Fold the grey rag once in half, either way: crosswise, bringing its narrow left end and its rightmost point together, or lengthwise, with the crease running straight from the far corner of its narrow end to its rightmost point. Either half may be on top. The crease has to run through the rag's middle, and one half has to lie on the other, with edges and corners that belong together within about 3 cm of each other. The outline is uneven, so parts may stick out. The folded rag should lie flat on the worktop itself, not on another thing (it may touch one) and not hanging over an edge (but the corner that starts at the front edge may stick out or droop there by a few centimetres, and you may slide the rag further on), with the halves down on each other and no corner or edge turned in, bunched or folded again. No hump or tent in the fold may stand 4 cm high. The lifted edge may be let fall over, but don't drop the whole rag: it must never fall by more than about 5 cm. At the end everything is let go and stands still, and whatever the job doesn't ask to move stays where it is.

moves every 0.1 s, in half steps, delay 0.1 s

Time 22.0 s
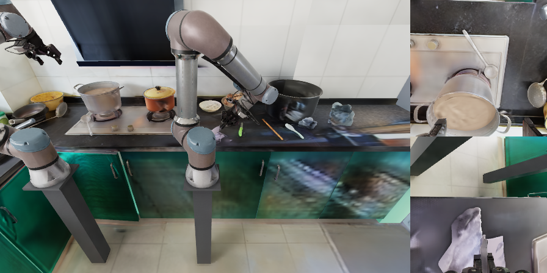C534 R521651497437578503422437503008 L305565507500588548400501498088

R510524498
R510522498
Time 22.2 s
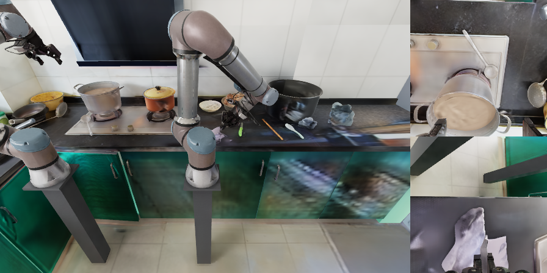C534 R522653497437577503423437503008 L305565507500588548400501498088

R508520497
R505518498
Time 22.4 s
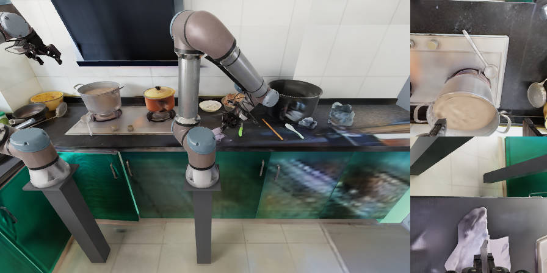C534 R522654497436577503423436503008 L305565507500588548400501498088

R504516497
R503514499
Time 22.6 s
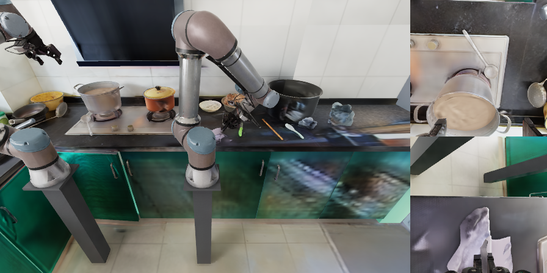C534 R523655497436577503423436503008 L305565507500588548400501498088

R503514499
R503512499
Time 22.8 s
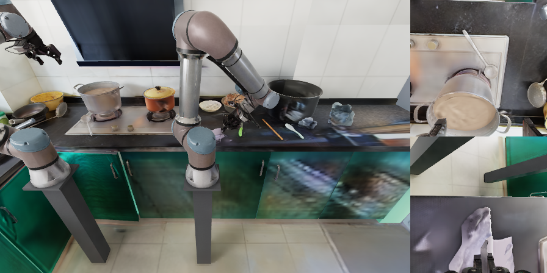C534 R523656497436577503423436503008 L305565507500588548400501498088

R501512498
R501512498
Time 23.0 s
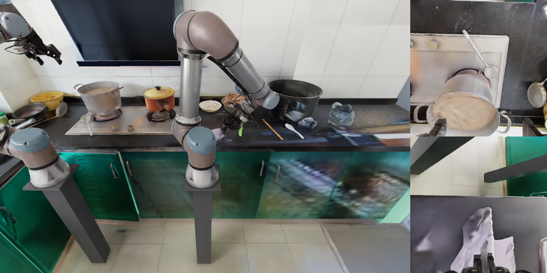C534 R523657497436577503423436503008 L305565507500588548400501498088

R501510498
R501510498
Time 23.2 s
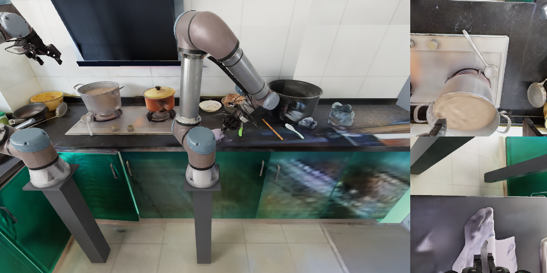C534 R523657497436577503423436503008 L305565507500588548400501498088

R501510498
R501510498
